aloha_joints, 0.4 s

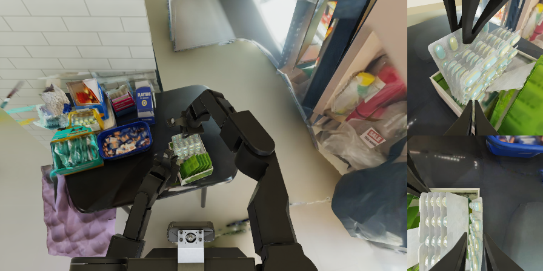R joints -74 -3 77 -25 -24 78 17, 535 46 105, -15 41 -90, 94 34 -1, 19. L joints 3 -6 -14 100 10 -13 -40, 447 76 71, 78 -42 -47, -47 -88 0, 2. Camera 6 -12 1155, 45 -2 -89, 0 -100 2
[0.058, -0.100, -0.241, 1.751, 0.166, -0.228, -0.704, 0.02, -1.284, -0.050, 1.344, -0.434, -0.420, 1.363, 0.296, 0.19]

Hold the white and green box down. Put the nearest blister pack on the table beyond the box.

[0.058, -0.106, -0.242, 1.751, 0.172, -0.233, -0.724, 0.03, -1.285, -0.050, 1.342, -0.446, -0.432, 1.358, 0.319, 0.18]
